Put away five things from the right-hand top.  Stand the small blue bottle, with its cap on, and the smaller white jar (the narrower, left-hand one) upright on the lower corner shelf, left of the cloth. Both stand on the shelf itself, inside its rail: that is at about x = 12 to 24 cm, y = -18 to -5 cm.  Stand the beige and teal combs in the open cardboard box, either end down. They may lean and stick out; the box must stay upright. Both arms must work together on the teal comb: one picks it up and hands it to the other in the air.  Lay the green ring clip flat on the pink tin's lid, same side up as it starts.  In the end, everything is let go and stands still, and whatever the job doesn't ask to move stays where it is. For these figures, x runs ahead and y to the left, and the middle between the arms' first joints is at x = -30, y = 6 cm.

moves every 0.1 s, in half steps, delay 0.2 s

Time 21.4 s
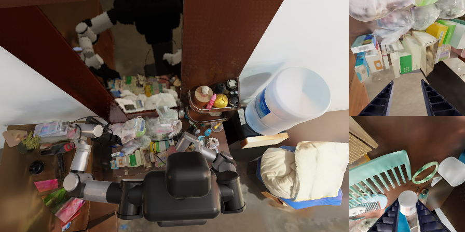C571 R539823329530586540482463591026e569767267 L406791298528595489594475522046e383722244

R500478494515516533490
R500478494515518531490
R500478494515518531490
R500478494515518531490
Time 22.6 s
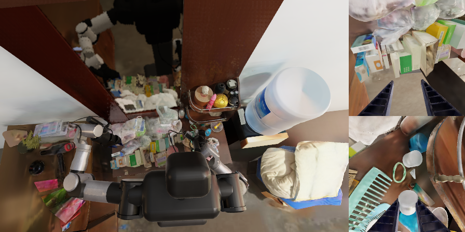C571 R538807327492576565548446569026e585770239 L406791298528595489594474522046e383722244

R510476498513518528490
R510474498513518528490
R510472500515518531490
R512474500515518531490
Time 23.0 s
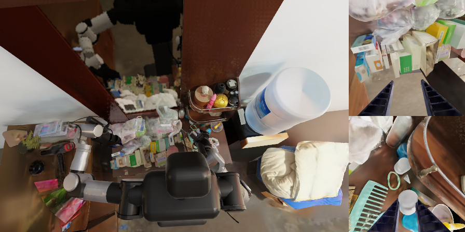C571 R540802327485566574568452556026e587768227 L406791298528595489594474522046e383722244

R512474502515518531490
R512472502515518531490
R514472503513518528490
R514472504513520530490
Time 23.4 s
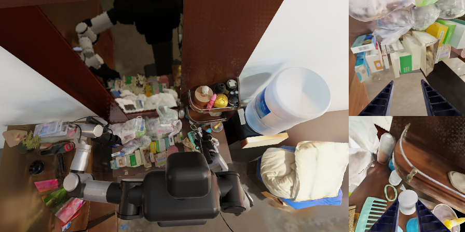C571 R541795328482552583584464541026e586765216 L406791298528595489594474522046e383722244

R514472504515520531490
R516474503515518531490
R516476503513518528490
R516476505513518528490
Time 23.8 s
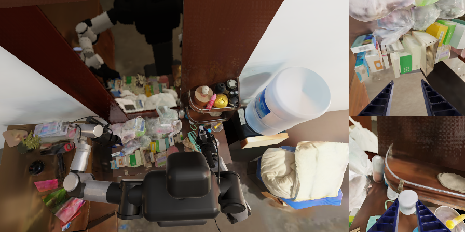C571 R543788329483538591595481526026e580763206 L406791298528595489594474522046e383722244

R514474504513518530490
R512490500507512516490
R506500498502504504490e500498496
R502504498e514500503
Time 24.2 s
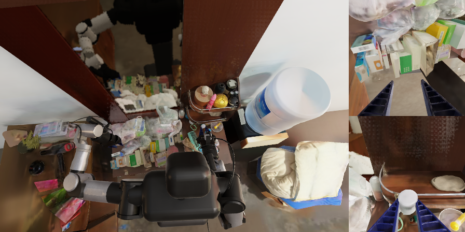C571 R545783330487526596599499514026e573762200 L406791298528595489594474522046e383722244

hold
hold
hold
hold
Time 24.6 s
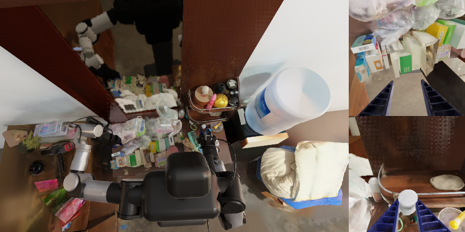C571 R546783330488525596599500513026e573762200 L406791298528595489594474522046e383722244

R499500530502500500490
R500498562504500500490
R500496568506500500490
R500502566
R499512570e519526577
R500508556e522516563
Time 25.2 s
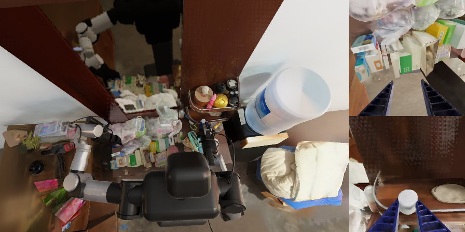C571 R546783343487523597599500513026e575767212 L406791298528595489594474522046e383722244

R500518548
R500530550496500500490
R500534550488502500490
R498528544486502497490e527502573
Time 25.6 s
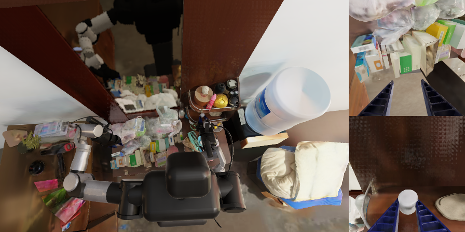C571 R545786353487523596599500513026e577771223 L406791298528595489594474522046e383722244

R499516532490500498490e532496557
R499514526488498496490
R499516522484500497490
R499510520486500497490
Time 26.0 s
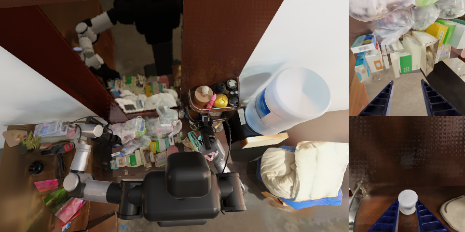C571 R545791360488532594599501512026e580771235 L406791298528595489594474522046e383722244

R499508516490500498490
R504506512494500498490
R504508508492500498490
R504510508488500498490
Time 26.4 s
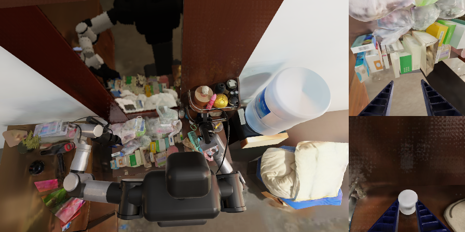C571 R544794364488541591599501512026e582771243 L406791298528595489594474522046e383722244

R502510508490500498490
R504510508490500498490
R504510504492500498490
R504502504
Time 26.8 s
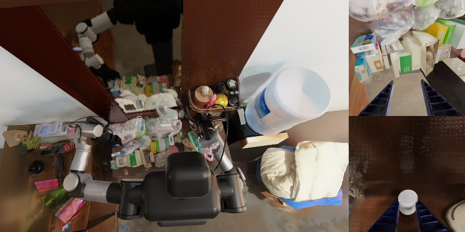C571 R544796365489548587599501513026e582770248 L406791298528595489594474522046e383722244

R504502500
R504502500
R504502500
R504502500
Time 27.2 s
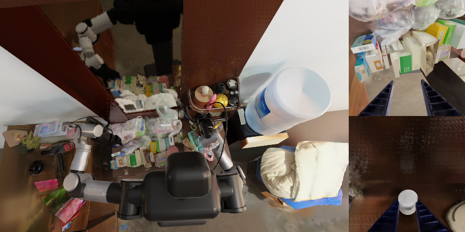C571 R544796366489549586599500513026e582770250 L406791298528595489594474522046e383722244

hold
hold
R502502500498500500517
R500502500498500500517
R500500500500500500512
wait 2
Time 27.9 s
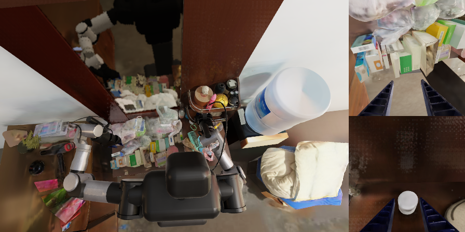C571 R545797365489550586599500512041e583769250 L406791298528595489594474522046e383722244

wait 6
R500482488516500503500
R501466478532500503500
R502470452532500505500
R502472438528500505500
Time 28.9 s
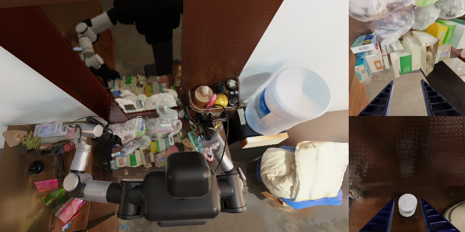C571 R545794365489542590599500513042e582770245 L406791298528595489594474522046e383722244

R502482454518500503500
R502488452506500502500
R504482438
R505482428502500500500
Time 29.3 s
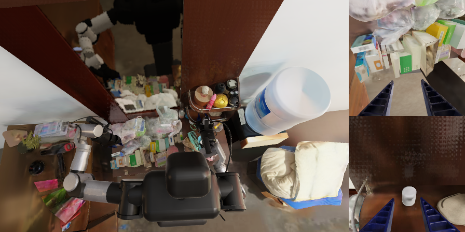C571 R546788355488526596599500513042e580770227 L406791298528595489594474522046e383722244

R502488458
R508502458498500500512e517480463
R512506442496500500512e522470447
R515510428494500498507
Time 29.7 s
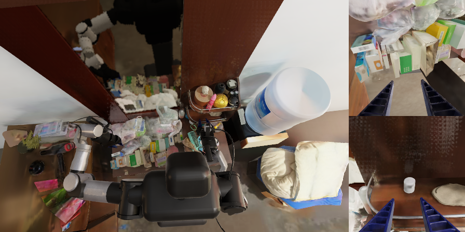C571 R546786343488525596599500512044e581767215 L406791298528595489594474522046e383722244

R510504456
R513512458496500500500
R518520447494500500500
R524528435490500498500
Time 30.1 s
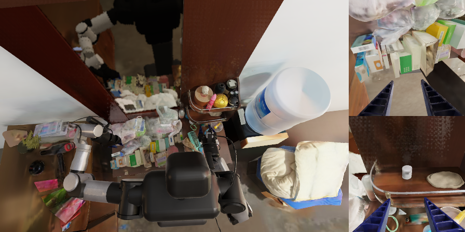C571 R549787332488528595599500512054e583761205 L406791298528595489594474522046e383722244

R515516461
R519528471494500498500
R525544467492500498500
R531556461488502498500
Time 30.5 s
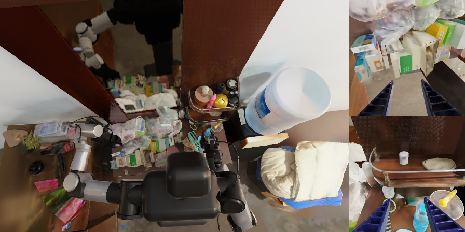C571 R552791323488533594599500512054e584755196 L406791298528595489594474522046e383722244

R519534477492502498500
R514532491494500500500
R514534497494500500500
R516534499494502498500
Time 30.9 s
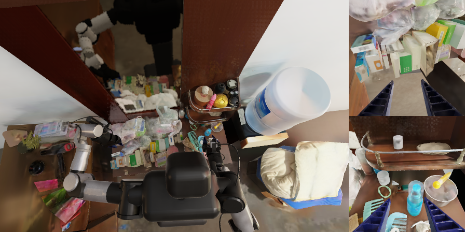C571 R557800317489538592599500512054e585751193 L406791298528595489594474522046e383722244

R510526500
R510522500496500500500
R508516500
R508512502
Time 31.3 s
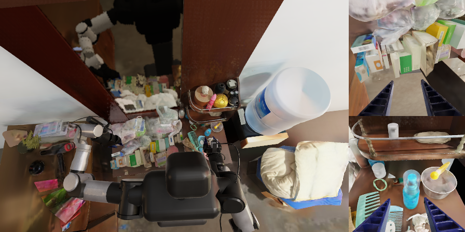C571 R559806316490541590599500511054e585752194 L406791298528595489594474522046e383722244

R506512502498500498500
R506512502
R504512500498500500500
R504512500
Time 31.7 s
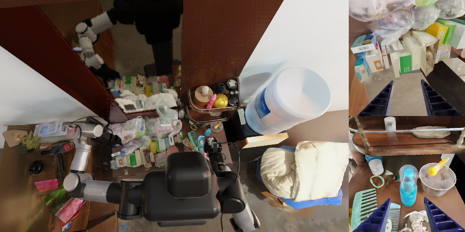C571 R560808316490543590599500511054e587752195 L406791298528595489594474522046e383722244

R502506502
hold
hold
hold
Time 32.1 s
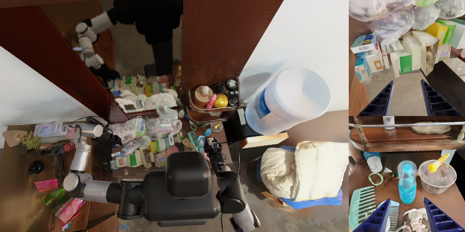C571 R561810316490544589599500511054e587753195 L406791298528595489594474522046e383722244

R499512520
R497526536
R497520526
R497518520
R497520524
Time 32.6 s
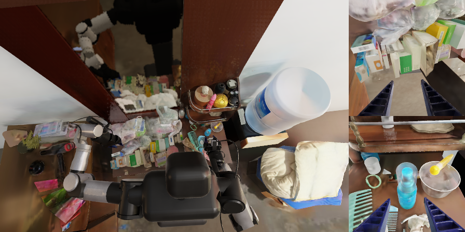C571 R561813320490543590599500511054e587756199 L406791298528595489594474522046e383722244

R497514520
R497512518
R497512518
R497512516
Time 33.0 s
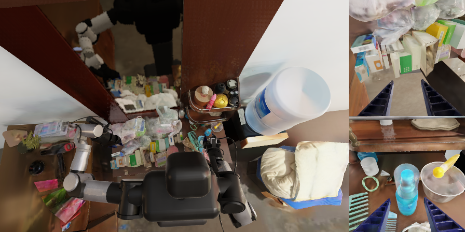C571 R560816325490543590599500511054e586759203 L406791298528595489594474522046e383722244

R498508508
R498506508
R498506510
R498506510
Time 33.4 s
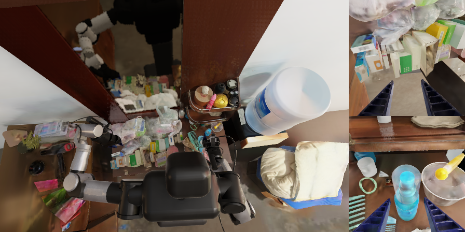C571 R560818327490543590599500511054e586761206 L406791298528595489594474522046e383722244

R498508510
R498508510
R498504506
R498502502500500500478
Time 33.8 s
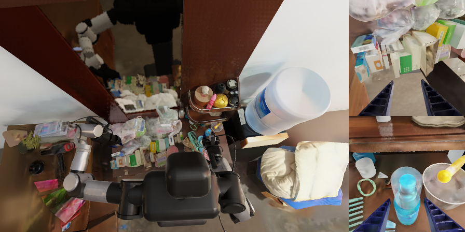C571 R560819329490544590599500511054e586762208 L406791298528595489594474522046e383722244

R498502500498500500478
R500500500498500500488
R500500500500500500493
R500500500500500500493
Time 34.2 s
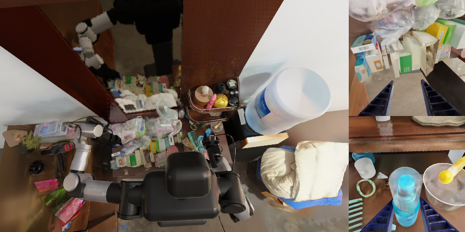C571 R560819330490544589599500511040e586762208 L406791298528595489594474522046e383722244

R500500500500500500493
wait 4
R496474500
R492448500
R484420505508500500490
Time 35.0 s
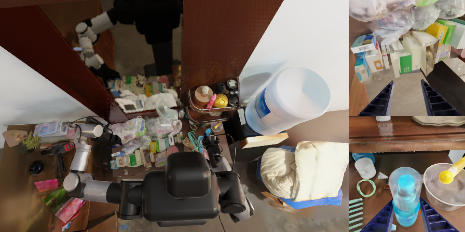C571 R560819330491544589599500511040e586762208 L406791298528595489594474522046e383722244

R482410507514498503490
R482406507516498503490
R486406507516500503490
R484406507516500503490
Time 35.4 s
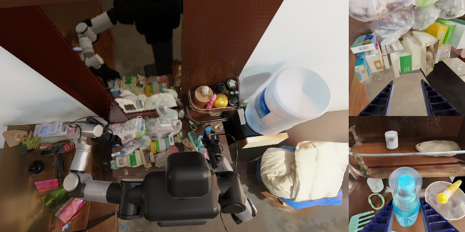C571 R557803331490539592599500511040e588760207 L406791298528595489594474522046e383722244

R484406509516498503490
R484404509516498503490
R484404507518498501490
R490440506512500500490e492504498
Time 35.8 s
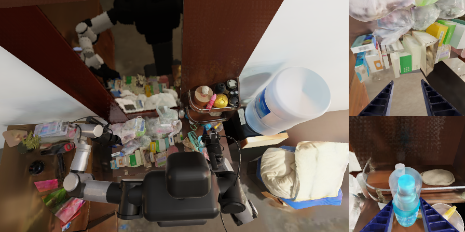C571 R554785332489529595599500512040e588759205 L406791298528595489594474522046e383722244

R496480502
hold
hold
hold
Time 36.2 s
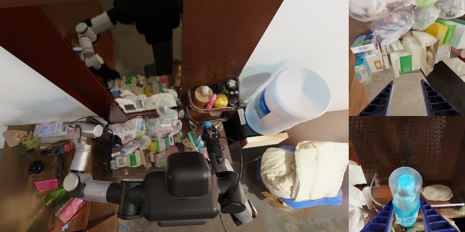C571 R552775333489523597599499512040e588760206 L406791298528595489594474522046e383722244

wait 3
R497500530
R496498560502498500490
R498494564506498500490
R500500562
R498506568
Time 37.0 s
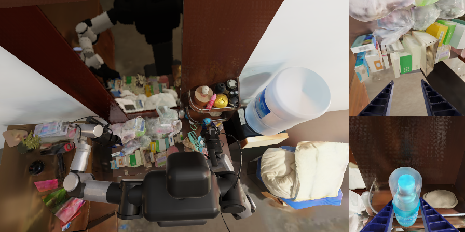C571 R551775340488522597599500513040e589763213 L406791298528595489594474522046e383722244

R500502558
R501522534
R501542516496502500490
R502544506492502500490
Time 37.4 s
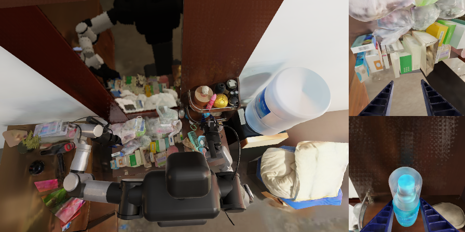C571 R551776352487520597599500513040e589767225 L406791298528595489594474522046e383722244

R500530504494500498490
R500526502494500498490
R502524500494500500490
R502520500
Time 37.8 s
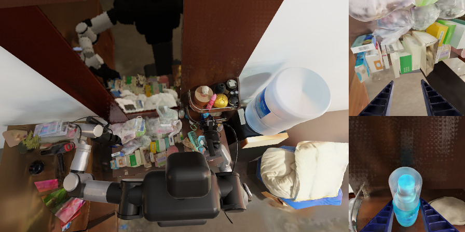C571 R551783353488524596599500512040e588767226 L406791298528595489594474522046e383722244

R502516500496500498490
R502510500
R500508502496500500490
R500510502494500500490
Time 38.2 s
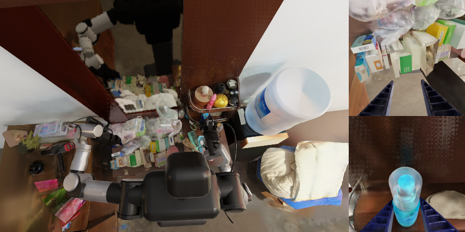C571 R551787353488528595599500512040e588768227 L406791298528595489594474522046e383722244

R502512500492500498490
R502512500492500498490
R500506502
hold
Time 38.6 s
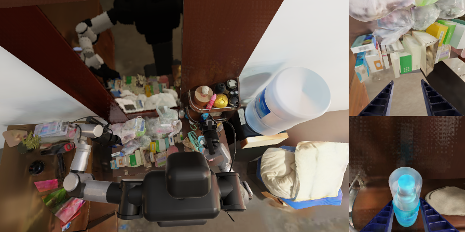C571 R551789353489532594599500512040e589767228 L406791298528595489594474522046e383722244

hold
hold
R502500500500500500519
R500500500500500500519
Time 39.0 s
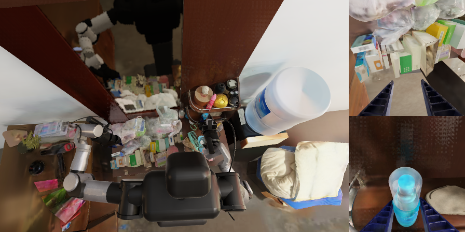C571 R551790353489533594599500512040e589767229 L406791298528595489594474522046e383722244

R500500500500500500513
hold
hold
hold
